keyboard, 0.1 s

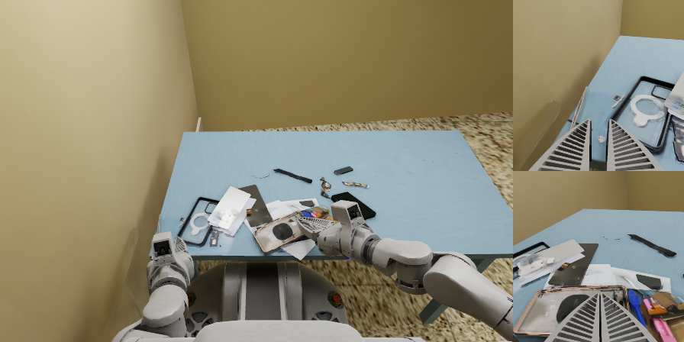R 120 753 546, -54 51 68, 83 15 54, 0. L -228 764 487, -22 53 82, 97 1 26, 20. Camera 795, 0 71 70, 100 0 0

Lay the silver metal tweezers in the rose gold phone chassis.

R> d3 r4 s1 L> a3 r2 w3 i1
